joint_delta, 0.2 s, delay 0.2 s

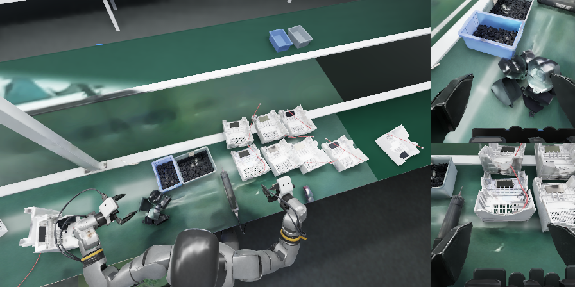R joints -13 -50 -31 -20 17 72 59, 299 -266 173, 71 34 -61, 40 -91 -4, 82. L joints 38 63 57 -1 -38 17 -83, 174 319 164, 60 -57 -56, -69 -72 -1, 82. Camera 67 -24 1031, 42 1 -91, 7 -100 2

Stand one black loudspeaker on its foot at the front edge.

L562663452509490473493496
